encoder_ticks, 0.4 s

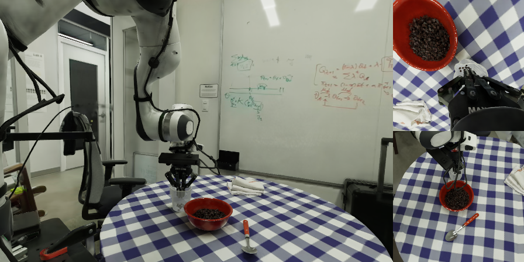R joints 4 39 10 -117 -15 154 -5, 563 156 57, -1 0 -100, -53 85 0, 7. Camera 19 -385 374, 76 65 -9, 65 -76 2
2092,2488,2164,720,1872,3804,1986,7

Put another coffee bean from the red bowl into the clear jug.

2092,2488,2163,720,1872,3804,1986,22
